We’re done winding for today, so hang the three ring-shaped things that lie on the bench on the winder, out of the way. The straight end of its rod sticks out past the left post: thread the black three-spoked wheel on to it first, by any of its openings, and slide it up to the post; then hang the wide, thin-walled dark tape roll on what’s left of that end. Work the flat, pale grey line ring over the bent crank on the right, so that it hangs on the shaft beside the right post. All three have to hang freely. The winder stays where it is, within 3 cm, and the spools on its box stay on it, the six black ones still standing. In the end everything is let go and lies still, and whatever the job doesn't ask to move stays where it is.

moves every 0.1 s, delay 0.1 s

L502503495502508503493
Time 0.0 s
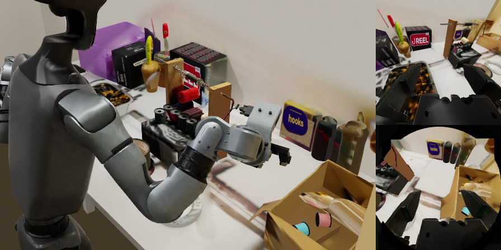C532 R541633432539557572587502451082e493626388 L428629517594521528529499404082e391641467

L505505490504515506493
L505508487505519508487
L505509486505520509490e483485504
L503507491504513506495e482485501
L505506490503514504490
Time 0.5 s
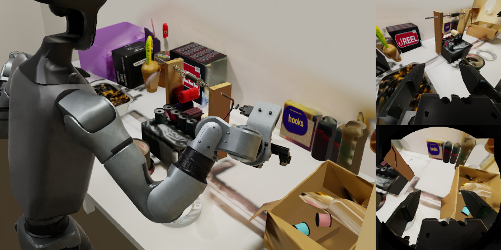C532 R541633432539557572587502451082e493626388 L430631513596527510509505400067e387638469

L507505488504515504490
L505505490504513505494
L504507489504512506489e488486504
L504508489504513506490e486483505
L505507487503514505494
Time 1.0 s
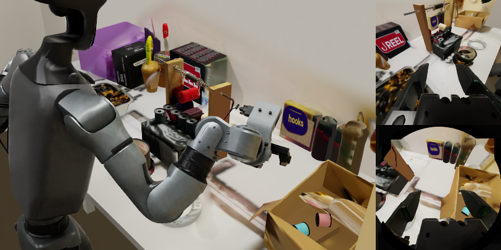C532 R541633432539557572587502451082e493626388 L433633508593536489485510402051e383633471

L507505488503513503488
L506506487503513505489
L505508487504514506494e491484509
L503506491504510504500e489482506
L504505490503509503493
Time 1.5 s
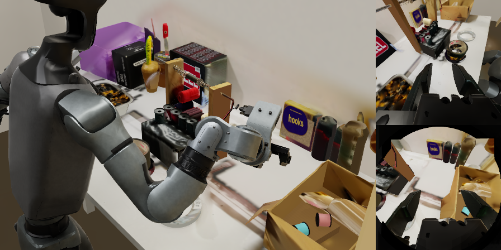C532 R541633432539557572587502451082e493626388 L436636503586543472464512408038e380628474

L507503489503509502493
L507505487503511504500
L505505490504510504500e494484510
L505506490504510504500e494481511
L505506488503510503500
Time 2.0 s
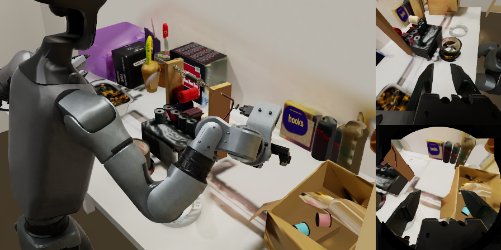C532 R541633432539557572587502451082e493626388 L438639498578549461449513415032e378624477

L508505487503510502500
L506505488503510503500
L506506489504510504500e501487514
L506507489504510504500e501485515
L506508487504511504500
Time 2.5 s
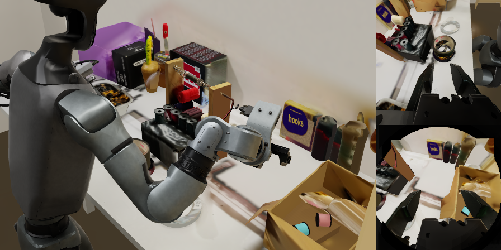C532 R541633432539557572587502451082e493626388 L441641493568555452436513424032e377619482

L507505487503510502500
L507506488504511503500
L507507488504511504500
L506508488504511505500
L505508488503510504500
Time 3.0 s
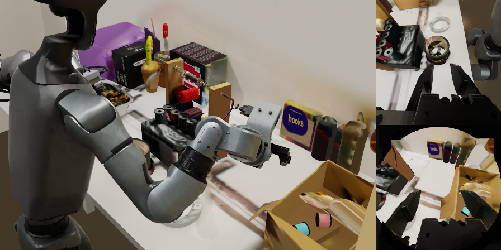C532 R541633432539557572587502451082e493626388 L445644487556560443423512437032e380615489

L506507488504510504500
L506508488504510504500e512490518
L506508488504510504500
L505507489503509504500
L504504493502506502500
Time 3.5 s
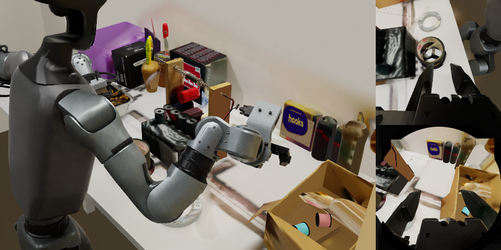C532 R541633432539557572587502451082e493626388 L448647482543566438414510451032e385612496

L503505493502505503500
L504505493502506503500
L504505492503507503500
L503505492502507503500
L502505493502506503500
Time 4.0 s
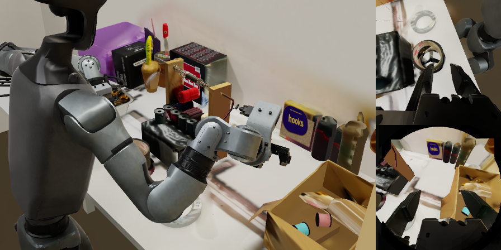C532 R541633432539557572587502451082e493626388 L450648478534569436409508460032e390611501

L502505495502505503500
L500505496502504503500
L501504497502504502500
L502503497502504501500
L503503497502504501500
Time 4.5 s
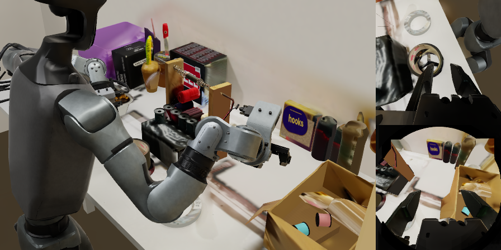C532 R541633432539557572587502451082e493626388 L451650475527570434406505466032e394613504

L502503497503504501500
L502503498503504501500
L502503498503504501500
L503502498502503501500
L503502498502503501500
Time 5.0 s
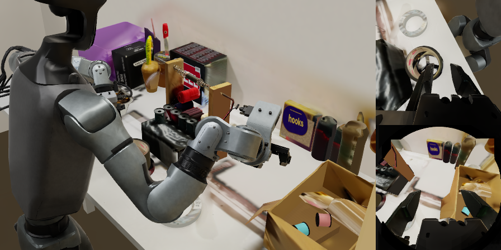C532 R541633432539557572587502451082e493626388 L452651473522572434404504472032e397615505

L503502498502504501500
L504502498503504500500
L504502498503503500500
L503502499503503500500
L502501501
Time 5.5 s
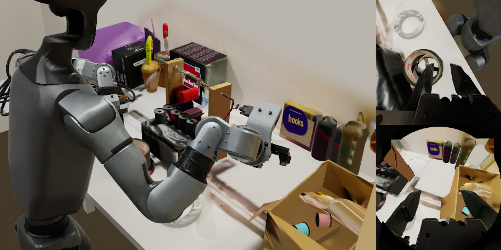C532 R541633432539557572587502451082e493626388 L453652471516573434403502478032e401617506

L502500502
L503499503
L503499503
L503499503
L503499502
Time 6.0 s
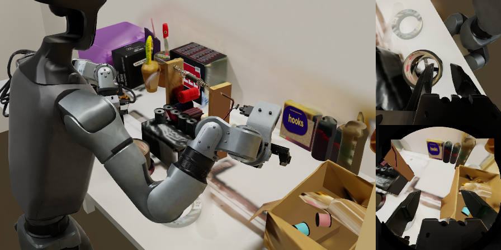C532 R541633432539557572587502451082e493626388 L453652471515574434402501479032e402618506

L502499502
L502499501
hold
hold
hold
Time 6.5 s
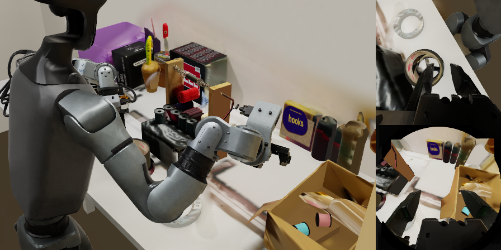C532 R541633432539557572587502451082e493626388 L454652471516574435402502479032e402618506

hold
L499503500
L499505501
L499506501
L499507501
L498507500
L498507499
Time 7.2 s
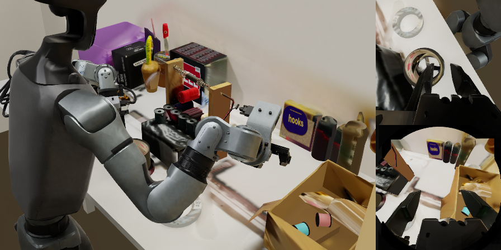C532 R541633432539557572587502451082e493626388 L454653472516575435402503480032e402618506

L498507499
L498507499
L498507499
L499507499
L499507499
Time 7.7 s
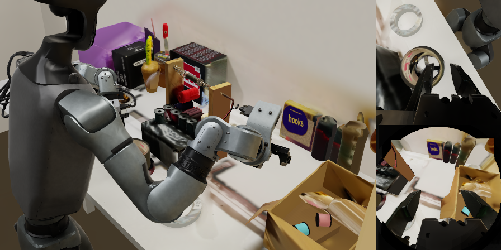C532 R541633432539557572587502451082e493626388 L454656472516575435402503480032e402619505

L498507499
L498507499
L498507499
L498505499499499501486
L498504499499499502486
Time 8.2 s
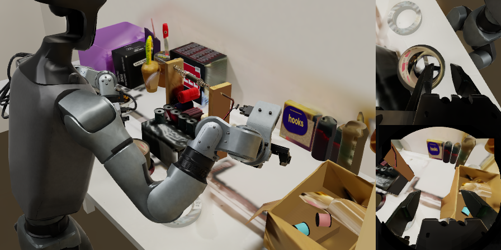C532 R541633432539557572587502451082e493626388 L454658471516575435402503480029e402620505

L498502499499500501492
L498502500
hold
L498502500
L499501500500499501482
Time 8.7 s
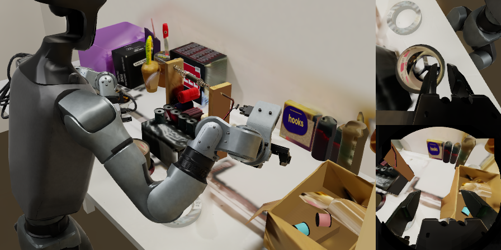C532 R541633432539557572587502451082e493626388 L454658471516574435402503479018e402621505

L499501500500500501482
L499501500500500501492
L499501500500500501492
L499501500500499501492
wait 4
L497495503
L495491506
L495486509
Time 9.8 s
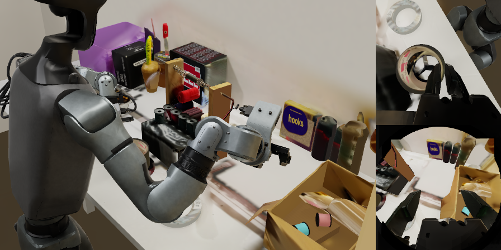C532 R541633432539557572587502451082e493626388 L453659471516574435402502479008e401620505

L499486504499501497492
L500489504499502496492
L497493507499502496492
L495494512499502497492
L495494513499501496492
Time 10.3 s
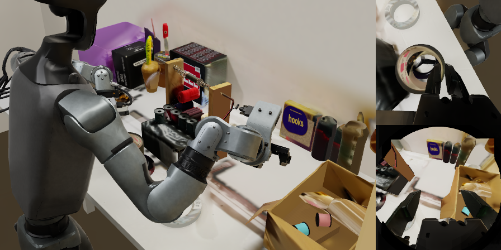C532 R541633432539557572587502451082e493626388 L449656476514575436403499477008e398615505

L496493513499501496492
L498494511500501496492
L499494512500501496492
L497495512500501496492
L495495513499501496492
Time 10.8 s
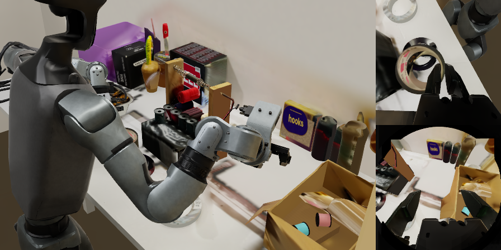C532 R541633432539557572587502451082e493626388 L445656481514575436403499477008e395611504

L495495514499501496492
L496495515500501496492e498488500
L496495515500501496492e499488501
L498495510500501496492
L499496509499500496492
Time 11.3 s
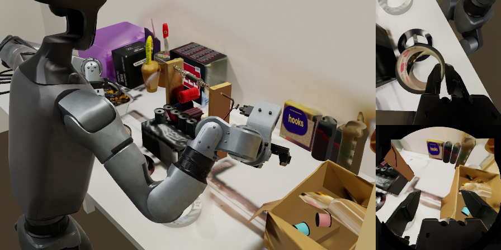C532 R541633432539557572587502451082e493626388 L441656487513576436402499478008e393607504

L498496511500501496492
L496497513500501496492
L496497513500501497492
L498496512500500497492
L498496511500500497492
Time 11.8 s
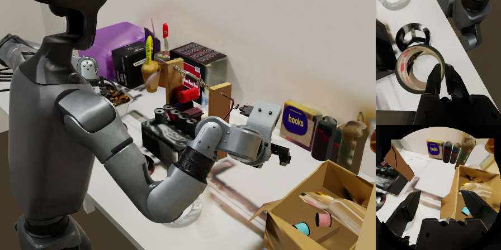C532 R541633432539557572587502451082e493626388 L437657491514575435402499478008e392606503

L498497510500500496492
L500499508500501496492e503496502
L502501506500501496492e503498502
L501502504
L501503503
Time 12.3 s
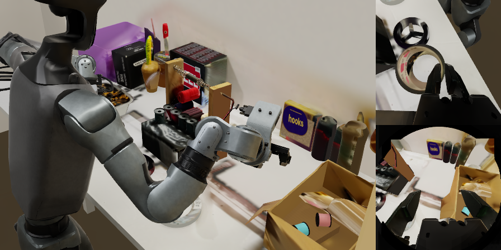C532 R541633432539557572587502451082e493626388 L435657495514576436402500479008e392605503

L501502504
L501502505
L501502504
L502502504
L502502503e503499502
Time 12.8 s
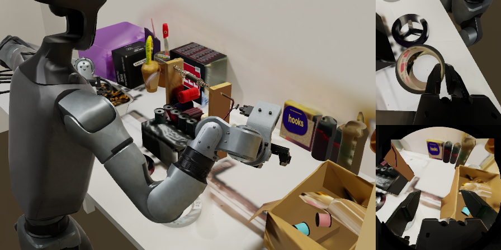C532 R541633432539557572587502451082e493626388 L434660496515575435403500478008e392607503

L503502502e504499502
L502503501
L504503500
L504503501
L504503502
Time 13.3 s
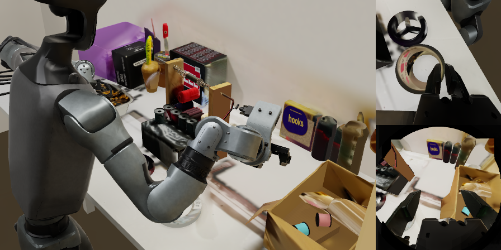C532 R541633432539557572587502451082e493626388 L433662496514574435402500479008e393608504

L503503502
L503501501
L502501501
L502500501
L502500501
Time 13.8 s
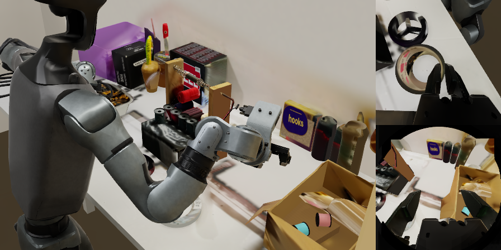C532 R541633432539557572587502451082e493626388 L434662496515574434402501480008e393610504

L502500501
L502500501
L502500501
L502500501
L502500501
L502500501
L502500501
L502500501
L502500501
L502500501500499499523
L502500501500499499523
L501499500500500500517
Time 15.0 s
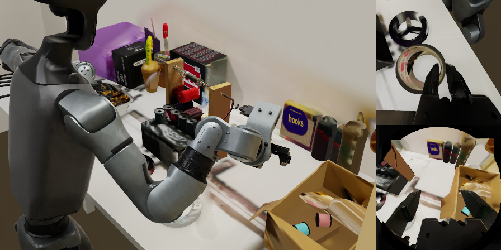C532 R541633432539557572587502451082e493626388 L434663496515574435402502479020e393610504

hold
hold
hold
hold
L501493500
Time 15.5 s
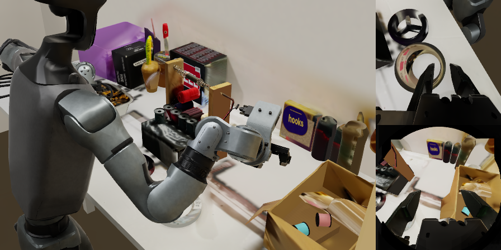C532 R541633432539557572587502451082e493626388 L434663496515575435402501478030e393610503

L501487500
L501483500
L502483499
L502483499
L501487499
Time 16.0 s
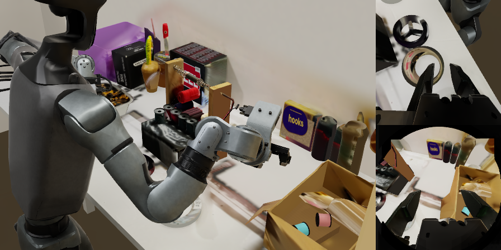C532 R541633432539557572587502451082e493626388 L434657497514575436402501479030e393604504

L502492499
L502497499
hold
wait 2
L505498497499496500500
L509496493498493501500
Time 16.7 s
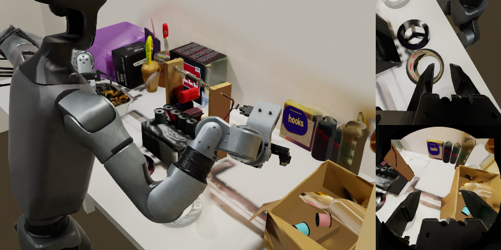C532 R541633432539557572587502451082e493626388 L434655496515575435402502479030e394601504

L512494491497491502500
L514494490497491502500
L512495492497492502500
L512498493498492502500
L514499494499492501500
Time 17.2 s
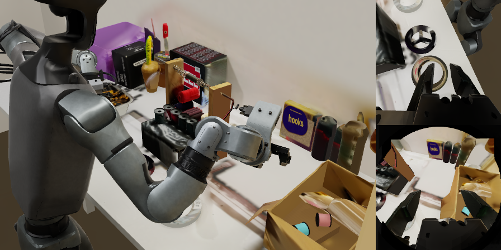C532 R541633432539557572587502451082e493626388 L439652493521573435405498468030e395598505

L516500493499492501500
L515501492499491502500
L514501491498491503500
L511501493499493503500
L512502493499493502500
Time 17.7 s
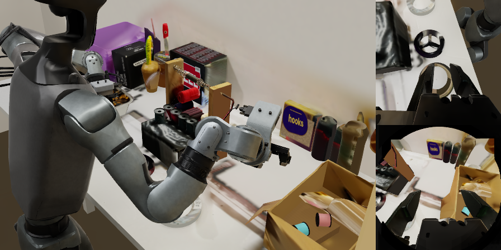C532 R541633432539557572587502451082e493626388 L446652490528572437410497457030e395600505

L511504492500492502500
L513505491500492502500
L513505491500492503500
L513505491500491503500
L508506493500493503500
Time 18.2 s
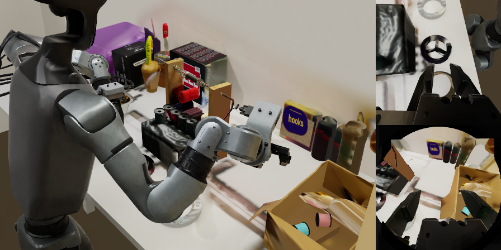C532 R541633432539557572587502451082e493626388 L453652487534573440415496447030e396605506

L508506492500493502500
L510507491501492502500
L511507489501491502500
L510508489501490503500
L507506491501492502500
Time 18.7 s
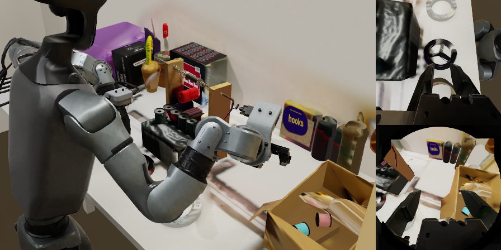C532 R541633432539557572587502451082e493626388 L458655483540574446423495436030e398610506

L505507490502492502500
L505508489502491502500
L506508486502489502500
L505508488502490502500
L502508487503490502500
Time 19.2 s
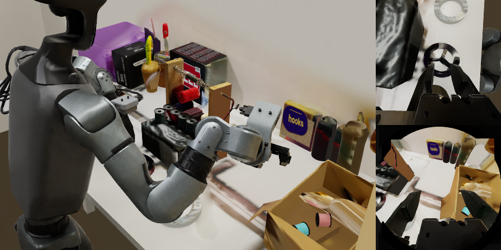C532 R541633432539557572587502451082e493626388 L462658479546576454434495425030e401616506

L501508487503490502500
L500508486503490502500
L500507490503491501500
L499506490503492501500
L498505491503492501500
